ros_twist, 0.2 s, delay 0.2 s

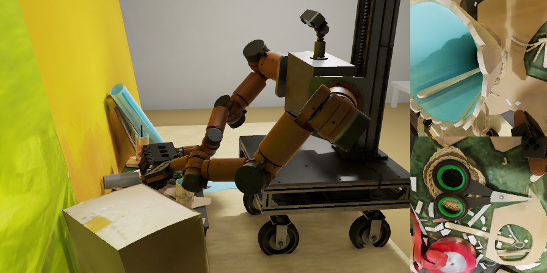R 619 -145 20, 18 -5 -98, -92 34 -19, 33, tips -94 -78 145, -92 -109 148, -69 -127 145, -38 -90 41, -19 -109 35. L 516 2 43, -50 -4 -87, 87 -7 -49, 151, tips -95 47 166, -181 205 114, -158 228 109, -37 91 42, -19 109 34. Camera 561 1713 911, -10 -93 -34, -99 10 0

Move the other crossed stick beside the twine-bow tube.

right_twist: {linear: {x: 0.000, y: 0.004, z: -0.010}, angular: {x: 0.00, y: 0.00, z: 0.00}}
right_gripper: {position: 0.033}
right_thumb: {thumb_x: 0.000, thumb_y: 0.000, thumb_z: 0.000}
right_index: {index_x: 0.000, index_y: 0.000, index_z: 0.000}
right_middle: {middle_x: 0.000, middle_y: 0.000, middle_z: 0.000}
right_ring: {ring_x: 0.000, ring_y: 0.000, ring_z: 0.000}
right_little: {little_x: 0.000, little_y: 0.000, little_z: 0.000}
left_twist: {linear: {x: 0.005, y: 0.005, z: -0.007}, angular: {x: 0.00, y: 0.00, z: 0.00}}
left_gripper: {position: 0.150}
left_thumb: {thumb_x: 0.000, thumb_y: 0.000, thumb_z: 0.000}
left_index: {index_x: 0.000, index_y: 0.000, index_z: 0.000}
left_middle: {middle_x: 0.000, middle_y: 0.000, middle_z: 0.000}
left_ring: {ring_x: 0.000, ring_y: 0.000, ring_z: 0.000}
left_little: {little_x: 0.000, little_y: 0.000, little_z: 0.000}
